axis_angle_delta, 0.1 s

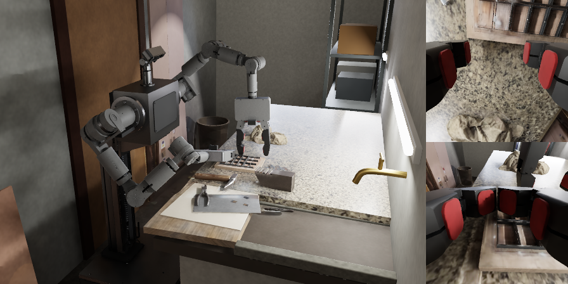R 342 136 41, 0 95 -31, 100 2 8, 2. L 476 221 35, 5 1 -100, -99 -8 -5, 106. Camera 936 -1679 798, -32 88 -34, 94 34 0

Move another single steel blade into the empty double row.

right position: 0.0 0.7 0.0; rotation: 0.22 -0.95 -0.22 0.5; gripper: 0.0
left position: -0.3 0.3 -0.4; rotation: 0.60 0.30 -0.74 1.2; gripper: 10.6
